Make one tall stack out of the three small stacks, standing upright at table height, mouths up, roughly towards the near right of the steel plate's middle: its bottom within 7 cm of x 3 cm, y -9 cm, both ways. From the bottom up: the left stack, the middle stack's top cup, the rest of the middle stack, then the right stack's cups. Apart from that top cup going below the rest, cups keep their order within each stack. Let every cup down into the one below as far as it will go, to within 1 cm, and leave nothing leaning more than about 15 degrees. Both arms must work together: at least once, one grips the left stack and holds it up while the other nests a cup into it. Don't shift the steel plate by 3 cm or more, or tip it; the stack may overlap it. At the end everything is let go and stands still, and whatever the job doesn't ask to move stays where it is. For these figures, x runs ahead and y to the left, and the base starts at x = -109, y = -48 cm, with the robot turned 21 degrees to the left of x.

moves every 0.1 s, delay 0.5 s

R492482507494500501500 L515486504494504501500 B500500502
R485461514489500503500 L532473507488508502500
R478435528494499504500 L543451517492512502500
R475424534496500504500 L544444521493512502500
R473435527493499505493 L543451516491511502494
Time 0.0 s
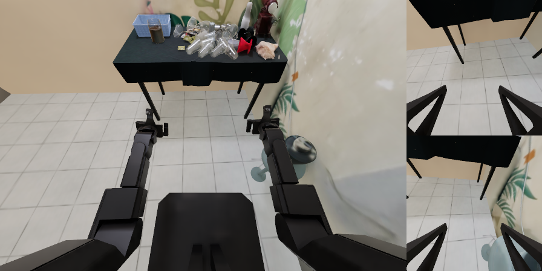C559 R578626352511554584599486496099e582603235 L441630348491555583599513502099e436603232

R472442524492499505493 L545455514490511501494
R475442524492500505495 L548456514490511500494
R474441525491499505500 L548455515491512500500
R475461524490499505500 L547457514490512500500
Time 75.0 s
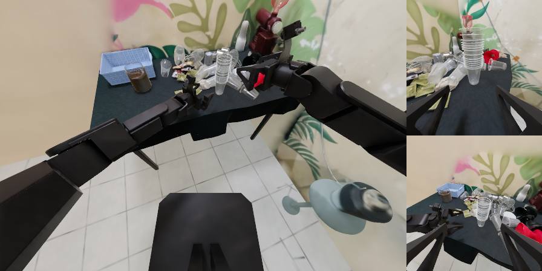C559 R538555346443521579581500559099e629552267 L506593365569507572572503431088e415574281

hold
hold
hold
hold
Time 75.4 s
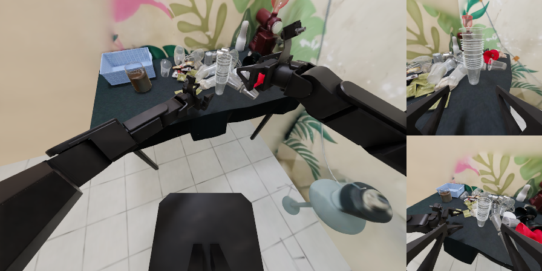C559 R538555346443521579581500559099e629552267 L506593365569507572572503431088e415574281

hold
hold
hold
hold
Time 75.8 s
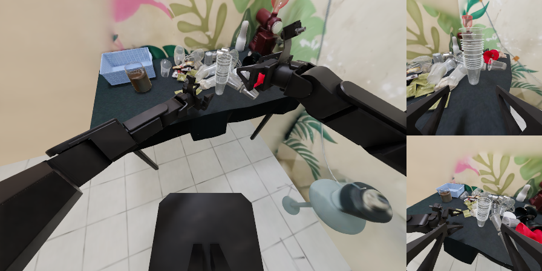C559 R538555346443521579581500559099e629552267 L506593365569507572572503431088e415574281

done
